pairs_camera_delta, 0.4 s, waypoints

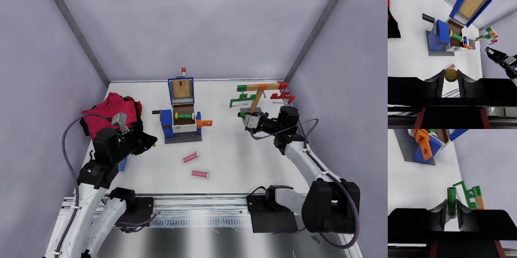R 238 -58 810, -71 -37 60, 21 -92 -32, 22. L -171 42 719, 43 -46 77, 76 -28 -59, 33. Camera 860, -2 -51 -86

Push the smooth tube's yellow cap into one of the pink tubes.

R: position x=+77 y=-20 z=+42 rotation rx=+29.7 ry=+20.4 rz=-0.2 grip=-22 | L: position x=+9 y=+16 z=-4 rotation rx=-1.3 ry=+2.3 rz=+6.1 grip=-33
